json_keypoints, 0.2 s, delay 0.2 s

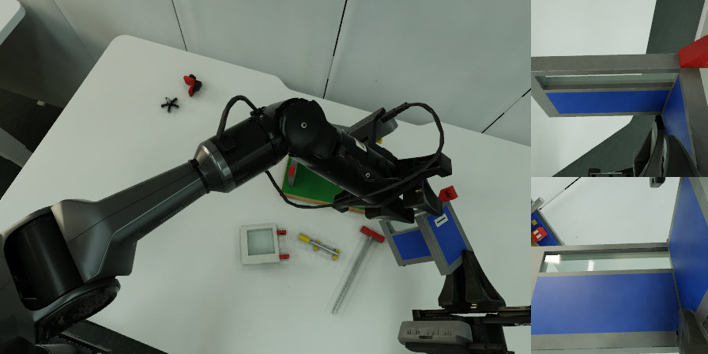R 323 -233 256, 97 25 -4, 17 -52 84, 12. L 362 -152 299, 2 -85 -53, 16 -52 84, 34. Camera 164 -1 733, 38 13 -92, 31 -95 0
{"right": {"points": [207.2, -262.8, 260.5, 320.6, -224.4, 242.6, 325.9, -240.9, 269.4]}, "left": {"points": [360.0, -50.4, 362.5, 366.2, -166.2, 321.7, 357.5, -138.4, 276.7]}}

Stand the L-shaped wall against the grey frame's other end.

{"right": {"points": [207.2, -262.8, 260.7, 321.6, -227.5, 247.6, 325.0, -237.8, 264.4]}, "left": {"points": [362.3, -67.3, 351.4, 370.3, -183.1, 310.8, 361.4, -155.1, 265.3]}}
